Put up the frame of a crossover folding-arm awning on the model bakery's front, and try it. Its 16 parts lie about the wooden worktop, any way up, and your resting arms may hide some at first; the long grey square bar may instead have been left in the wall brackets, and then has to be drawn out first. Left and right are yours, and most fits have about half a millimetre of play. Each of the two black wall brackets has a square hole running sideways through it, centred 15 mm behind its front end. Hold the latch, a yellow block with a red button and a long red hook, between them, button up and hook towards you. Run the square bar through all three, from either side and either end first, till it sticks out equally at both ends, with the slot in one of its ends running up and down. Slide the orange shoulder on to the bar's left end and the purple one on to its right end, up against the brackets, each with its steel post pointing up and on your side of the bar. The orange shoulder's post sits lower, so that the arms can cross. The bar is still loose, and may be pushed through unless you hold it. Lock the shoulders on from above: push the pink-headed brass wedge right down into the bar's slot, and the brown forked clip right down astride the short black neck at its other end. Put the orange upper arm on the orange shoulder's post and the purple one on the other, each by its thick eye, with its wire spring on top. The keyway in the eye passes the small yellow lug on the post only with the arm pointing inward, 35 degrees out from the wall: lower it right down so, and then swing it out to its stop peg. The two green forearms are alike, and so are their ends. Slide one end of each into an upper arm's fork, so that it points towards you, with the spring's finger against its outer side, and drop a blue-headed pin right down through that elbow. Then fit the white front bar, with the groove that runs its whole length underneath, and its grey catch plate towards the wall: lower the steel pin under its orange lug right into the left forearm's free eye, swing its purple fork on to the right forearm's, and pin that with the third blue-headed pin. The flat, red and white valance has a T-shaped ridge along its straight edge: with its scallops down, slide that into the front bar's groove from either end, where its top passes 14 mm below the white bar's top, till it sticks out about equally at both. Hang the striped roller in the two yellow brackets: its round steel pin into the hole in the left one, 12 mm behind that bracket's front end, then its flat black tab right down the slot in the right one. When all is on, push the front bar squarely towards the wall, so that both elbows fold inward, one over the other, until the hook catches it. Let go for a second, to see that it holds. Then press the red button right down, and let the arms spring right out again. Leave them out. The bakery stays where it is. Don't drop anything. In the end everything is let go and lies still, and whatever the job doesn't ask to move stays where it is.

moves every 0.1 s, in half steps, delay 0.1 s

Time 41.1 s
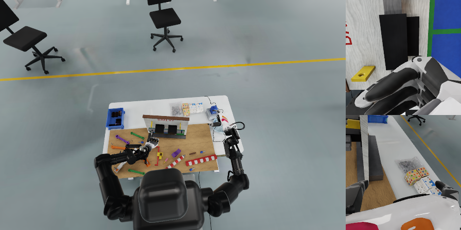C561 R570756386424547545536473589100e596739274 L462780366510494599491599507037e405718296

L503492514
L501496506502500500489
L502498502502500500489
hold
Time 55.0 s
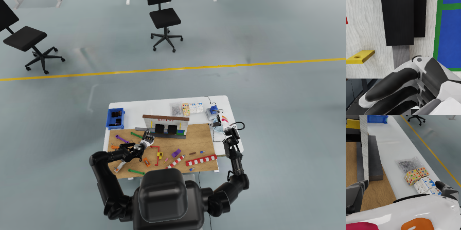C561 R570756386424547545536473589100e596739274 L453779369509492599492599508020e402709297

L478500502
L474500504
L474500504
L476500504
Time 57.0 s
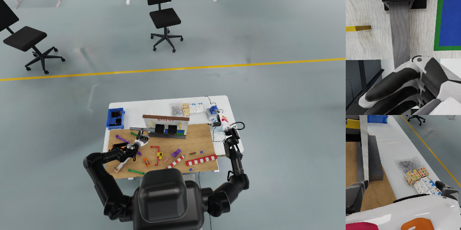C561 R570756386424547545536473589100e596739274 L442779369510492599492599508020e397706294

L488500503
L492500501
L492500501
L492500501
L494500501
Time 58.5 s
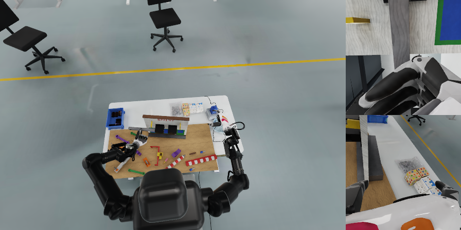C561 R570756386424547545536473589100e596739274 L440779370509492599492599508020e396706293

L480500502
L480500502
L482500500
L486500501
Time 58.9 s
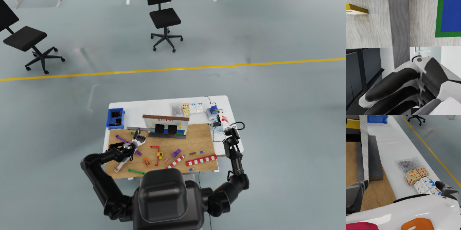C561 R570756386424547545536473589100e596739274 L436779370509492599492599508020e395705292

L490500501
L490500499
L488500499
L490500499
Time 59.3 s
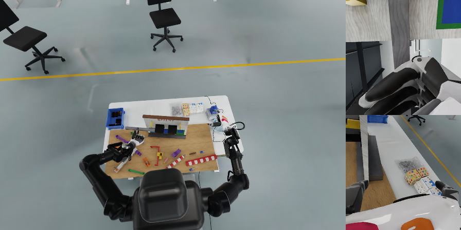C561 R570756386424547545536473589100e596739274 L433779370509492599491599509020e394704291

L494500499
L494500499
L494500499
L494500499
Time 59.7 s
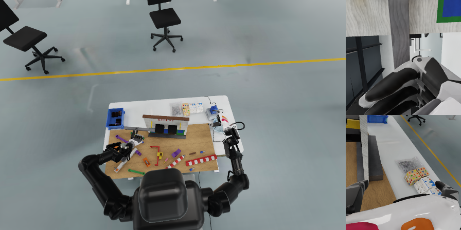C561 R570756386424547545536473589100e596739274 L431779370509492599491599509020e393704290

L496500500
L494500499
L496500500
L496500500
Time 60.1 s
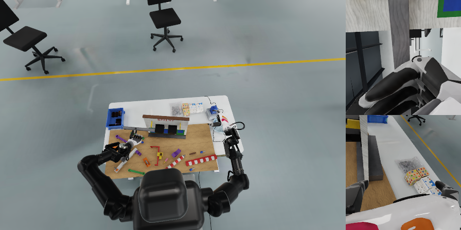C561 R570756386424547545536473589100e596739274 L429779371509492599491599509020e393704290

L496500500
L494500499
L494500499
hold
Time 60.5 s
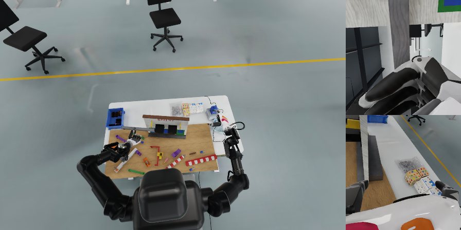C561 R570756386424547545536473589100e596739274 L427779371509492599491599509020e392704289

hold
L504500498
L506500499
L504500500
L504500500
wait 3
L496500500
L490500501
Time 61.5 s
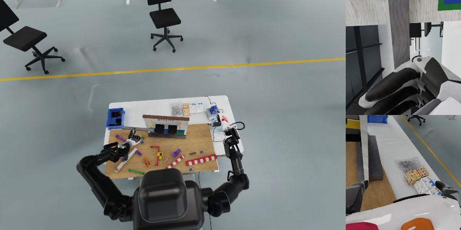C561 R570756386424547545536473589100e596739274 L427779371509492599491599508020e392703289

L490500501
L486500503
L484500503
L482500502
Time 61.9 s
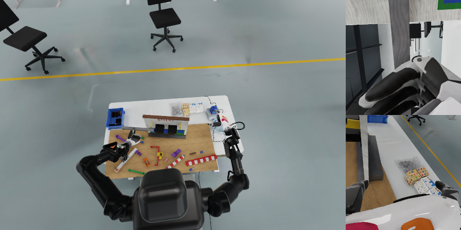C561 R570756386424547545536473589100e596739274 L426779371510492599492599508020e391703289

L482500500
L486500501
L486500501
L486498501
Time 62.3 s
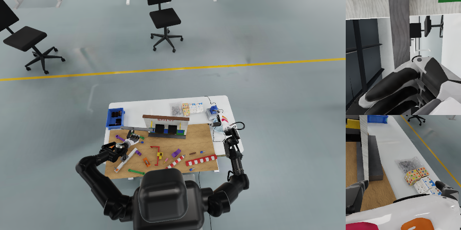C561 R570756386424547545536473589100e596739274 L424779371510492599492599509020e391703288

L484500501
L484500501
L484500501
L488500501
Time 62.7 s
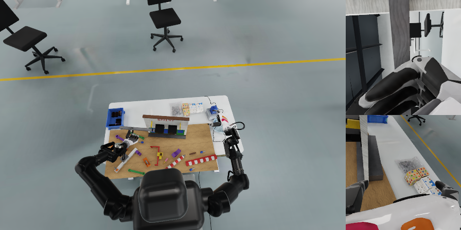C561 R570756386424547545536473589100e596739274 L422779371510492599492599508020e390703288

L488500501
L486500501
L484500501
L486500501
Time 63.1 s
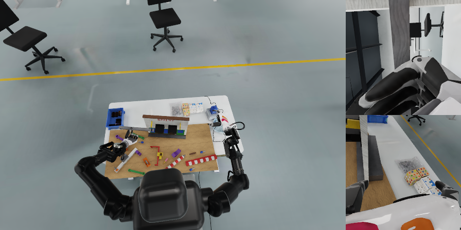C561 R570756386424547545536473589100e596739274 L421779371510492599492599508020e390703287

L490500501
L492500501
L494500499
L494500499
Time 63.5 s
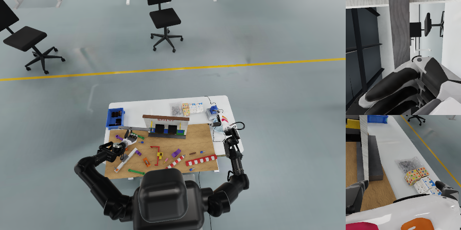C561 R570756386424547545536473589100e596739273 L420779371509492599492599509020e389702286

L496500500
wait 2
R491492489498498502489 L493482493500504498490
R482484476498496504489 L487464487503508494490
R466498457493494507486 L490458471505518484490
R451520442489490511490 L496464453504528474490
R436534432487486515486 L527484440499526468490
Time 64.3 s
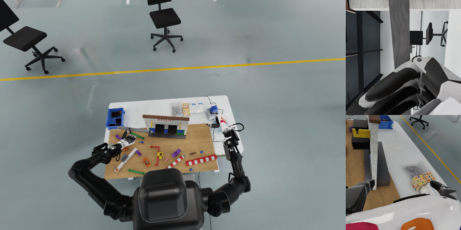C561 R564755379420545541534478591083e598740270 L420773366520490597502599510020e386699282

R428538429484486519490 L556502435493522467490
R418540429484486523486 L590516436485514469490
R416538432482486525489 L597520446480504472490e497526494
R411536436480486526486 L609522449476496476490e502532502
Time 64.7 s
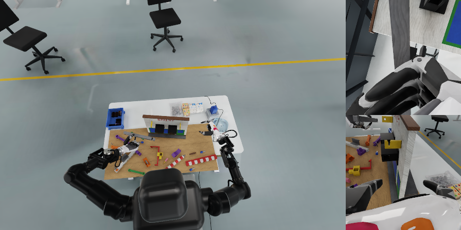C561 R549761365411536528527492596060e597745263 L432773355530490595525597503020e383700277

R409534440482484527490 L605538443470488479490
R405532443481484530486 L615534446468482479490
R402530447479484532490 L619530450468478481490
R400532451479484532500 L613530450467476483490
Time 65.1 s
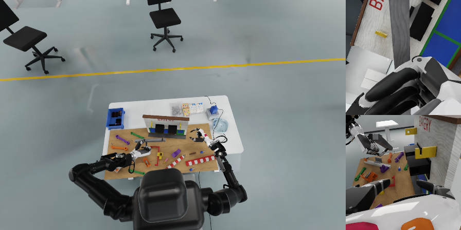C561 R530768353403519513516510598038e592751259 L452779346516506598539591488020e385707280

R400532455479486532500 L605528451467474485490
R405532462481488530500 L586524457473476488490e542566526
R409532466485488529500e459526504 L572522462477478488490e539564515
R422530475488492523500e463522507 L547526464479482490490
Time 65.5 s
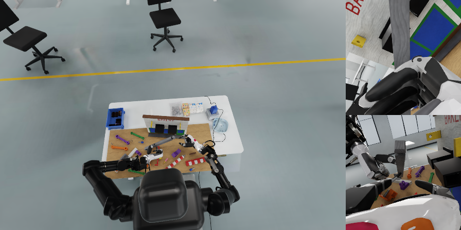C561 R510774344400498502501526597036e584757259 L469783339497525597550584479020e393717287

R435526482491494515500 L538514473487488493490
R449516490495496510500 L523504488494494497490
R459510492497498506500 L515502493
R478502498 L506498499
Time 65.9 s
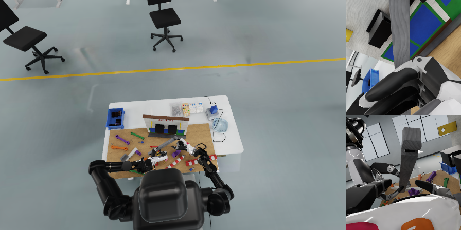C561 R498779340401488498495531595036e578761260 L474786335490533594555580477020e398723289

R492500499 L504498500
L504498500
L504498500
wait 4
R486498501
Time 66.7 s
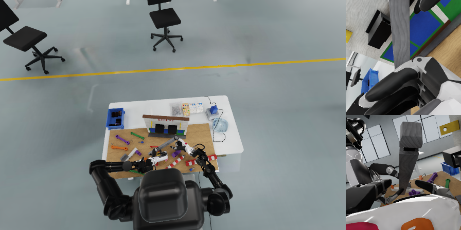C561 R496779340401487498494531595036e576762260 L475786335491534594555580477020e398723289

R476498500498500502500
R478498498
R482500498
R484500499
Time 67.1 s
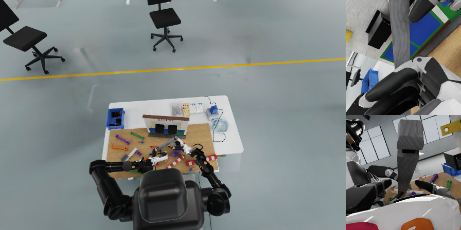C561 R492779340401487499494532595036e574762261 L475786335491534594555580477020e398723289

R484500499e503496512
R484498499e505494512
R488498499
R486498499
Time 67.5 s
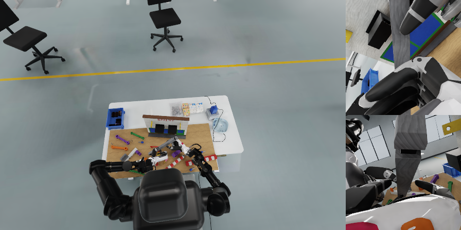C561 R489779340401487499495532595036e574762262 L475786335491534594555580477020e398723289

R488498499
R494498499500500502490
R500500500500500500490e508496505
Re508494505
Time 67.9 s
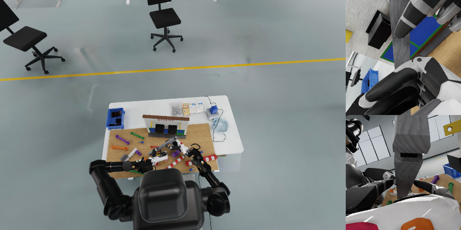C561 R487778340401486499494532595029e573762263 L475786335491534594555580477020e398723289

hold
hold
hold
R500500498500500500476
